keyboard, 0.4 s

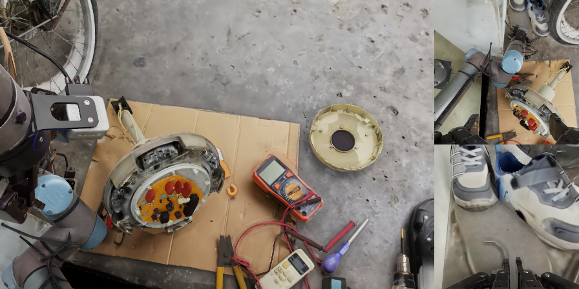R -508 1003 331, -58 73 37, 53 0 85, 10. L -221 502 174, -7 100 5, 23 -4 97, 88. Camera 1035, 0 92 39, 100 0 0

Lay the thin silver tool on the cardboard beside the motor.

R> a4 f1 q1 j1 z11 L> x1
